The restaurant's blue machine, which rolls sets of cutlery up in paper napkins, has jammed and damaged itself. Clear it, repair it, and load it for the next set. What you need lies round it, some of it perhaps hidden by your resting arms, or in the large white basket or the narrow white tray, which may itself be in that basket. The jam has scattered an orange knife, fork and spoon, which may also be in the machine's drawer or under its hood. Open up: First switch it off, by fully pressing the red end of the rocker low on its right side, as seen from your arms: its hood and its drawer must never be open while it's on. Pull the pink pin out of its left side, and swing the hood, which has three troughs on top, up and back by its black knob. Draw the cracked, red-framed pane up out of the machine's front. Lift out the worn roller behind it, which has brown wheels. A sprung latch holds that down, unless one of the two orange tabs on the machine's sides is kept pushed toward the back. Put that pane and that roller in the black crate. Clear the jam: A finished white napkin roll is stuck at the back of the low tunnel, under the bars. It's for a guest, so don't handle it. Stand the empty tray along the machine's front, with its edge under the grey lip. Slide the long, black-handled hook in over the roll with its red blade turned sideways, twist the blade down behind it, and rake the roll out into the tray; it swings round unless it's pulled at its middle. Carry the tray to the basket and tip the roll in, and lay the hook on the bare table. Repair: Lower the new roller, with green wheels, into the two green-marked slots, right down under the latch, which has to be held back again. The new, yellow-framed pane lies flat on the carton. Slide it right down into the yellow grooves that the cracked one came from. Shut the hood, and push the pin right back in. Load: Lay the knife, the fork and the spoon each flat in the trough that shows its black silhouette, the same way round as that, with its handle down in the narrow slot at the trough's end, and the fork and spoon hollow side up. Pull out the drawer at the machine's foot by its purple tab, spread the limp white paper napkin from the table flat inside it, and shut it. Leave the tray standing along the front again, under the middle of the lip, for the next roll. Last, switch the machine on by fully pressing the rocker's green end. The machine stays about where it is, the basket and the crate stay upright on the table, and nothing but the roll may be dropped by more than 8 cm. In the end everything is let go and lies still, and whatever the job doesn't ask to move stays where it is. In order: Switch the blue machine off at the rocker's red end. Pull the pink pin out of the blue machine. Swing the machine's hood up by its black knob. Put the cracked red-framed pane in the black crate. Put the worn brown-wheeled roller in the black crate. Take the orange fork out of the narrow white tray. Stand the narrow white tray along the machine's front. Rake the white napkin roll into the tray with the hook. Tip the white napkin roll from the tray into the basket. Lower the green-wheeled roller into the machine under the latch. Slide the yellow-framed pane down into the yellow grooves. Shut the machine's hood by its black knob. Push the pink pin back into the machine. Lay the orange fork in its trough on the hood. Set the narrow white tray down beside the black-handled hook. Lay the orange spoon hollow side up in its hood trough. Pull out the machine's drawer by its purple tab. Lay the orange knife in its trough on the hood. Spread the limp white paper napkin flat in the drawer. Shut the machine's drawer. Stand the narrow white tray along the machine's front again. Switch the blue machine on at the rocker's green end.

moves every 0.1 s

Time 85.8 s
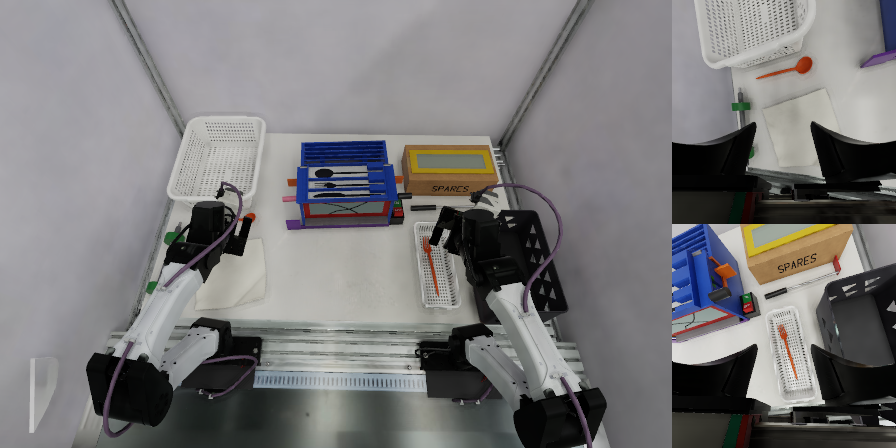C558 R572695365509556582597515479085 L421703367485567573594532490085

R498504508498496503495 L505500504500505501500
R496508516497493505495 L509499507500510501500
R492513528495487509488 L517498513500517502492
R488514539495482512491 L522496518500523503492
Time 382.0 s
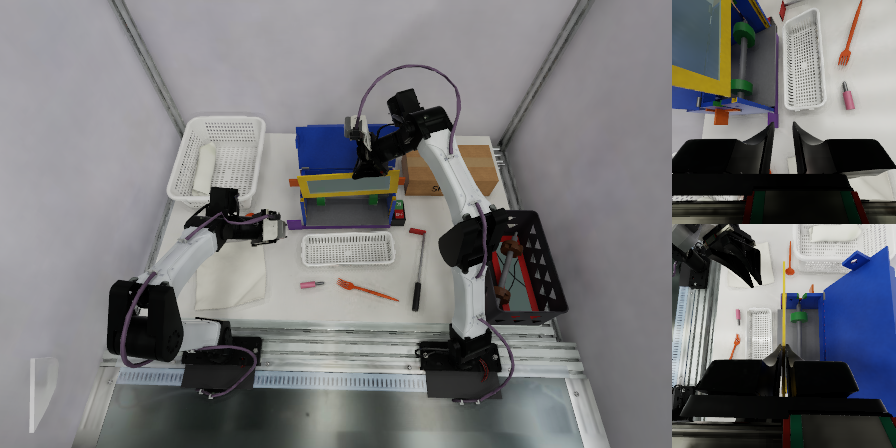C558 R507673394418557499498498600004 L465705371584549525503541409026

R500503501
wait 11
R498501499
R497501498
R497501498
R497501499
R497501499
R498501499
R498503499
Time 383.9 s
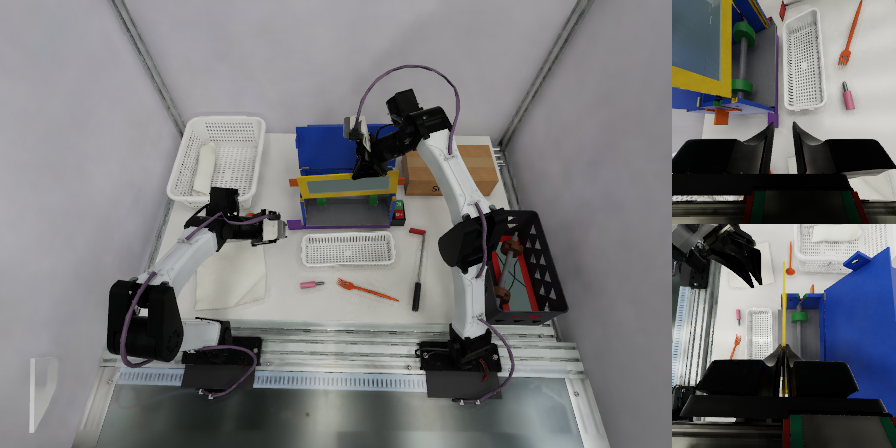C558 R507673393418557499497499600004 L465705371584549525503541409026

R499506499
R499507499
R500504499
R501500499
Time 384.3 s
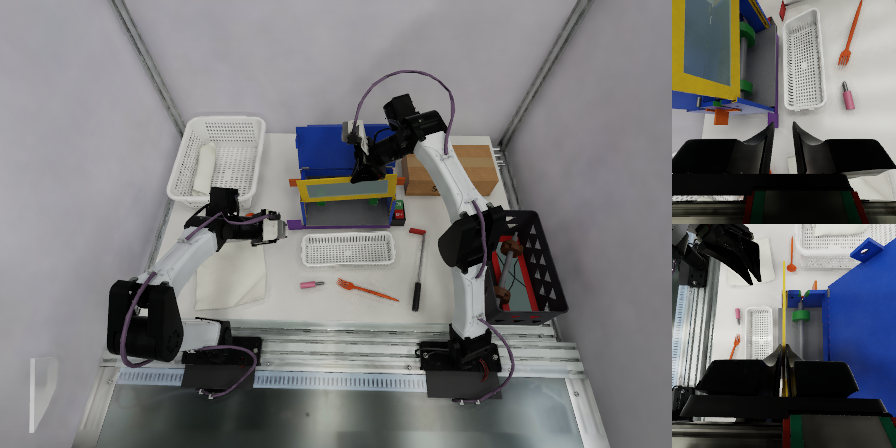C558 R506678394418557497497501600004 L465705371584549525503541409026

R501498498
R501496497
R501493497503500502497
R501492496504500502497
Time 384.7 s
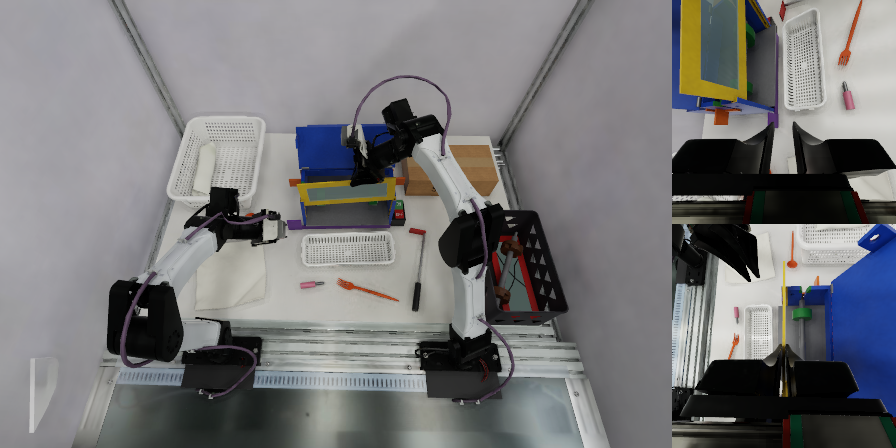C558 R506682394418558496497502600004 L465705371584549525503541409026

R501491496504500502497
R501490496504500502497
R501487497503500502497
R501487497503500502497
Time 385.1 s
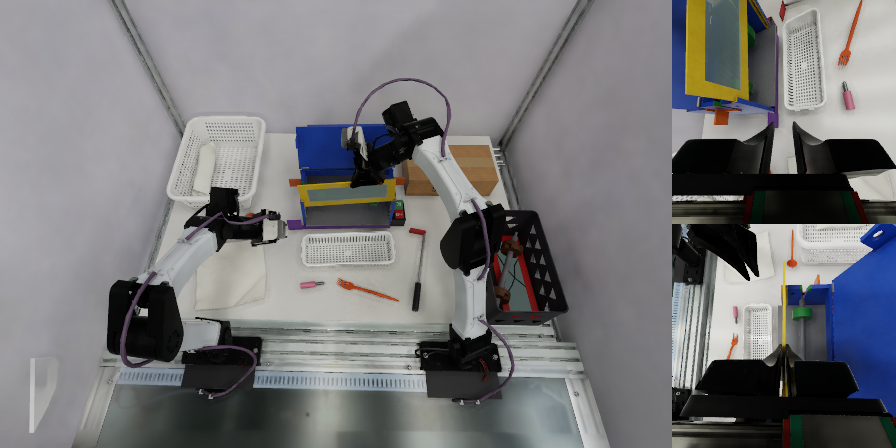C558 R506683394418558497497502600004 L465705371584549525503541409026

R501486497503500502497
R501486497503500502497
R501486497503500502497
R501487497503500502497
R501490497
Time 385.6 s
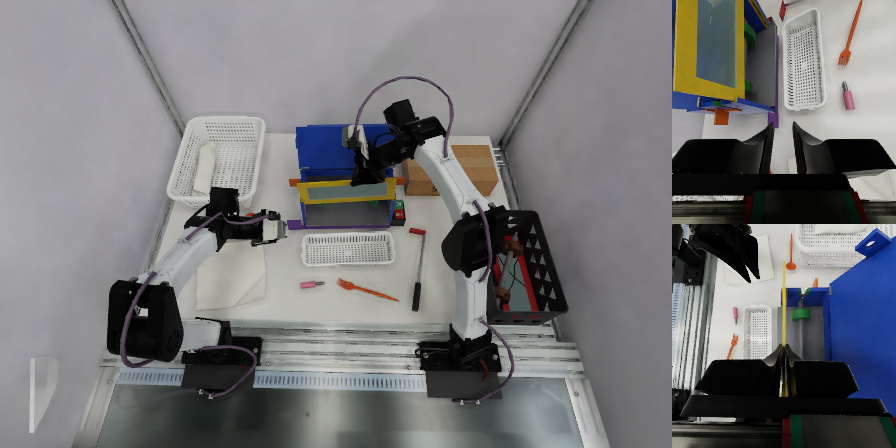C558 R506680394418557499497499600004 L465705371584549525503541409026

R501496498
hold
R500505500
R500504501
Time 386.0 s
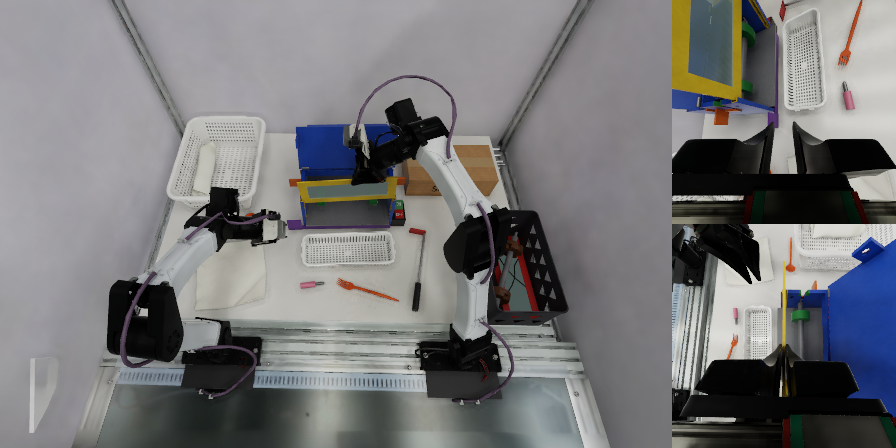C558 R507679393417556499498498600004 L465705371584549525503541409026

R499503501
R499503501
R499502500
R499502501
R499502501
R499502500
R499502500
R499502500
R499502501
R499502500
R499502500
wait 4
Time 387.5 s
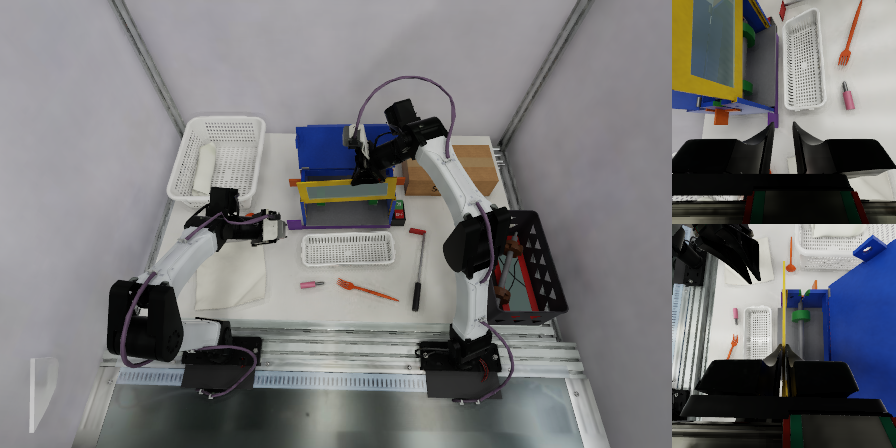C558 R506679393417556499497498600004 L465705371584549525503541409026

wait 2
R500499501
R499498501
R499500501
R500501501500500501497
R501502501500500502497
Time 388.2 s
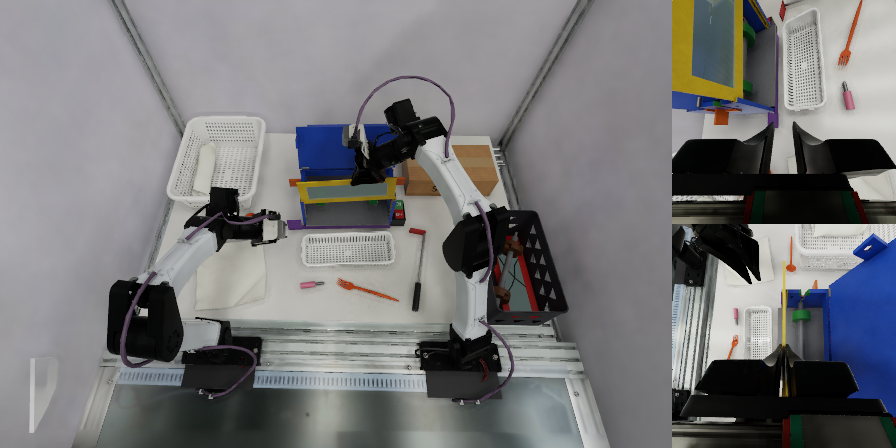C558 R506680393417556498497499600004 L465705371584549525503541409026

R502503501
R501505500500500503497
R501505500500500504497
R501504499501500504497
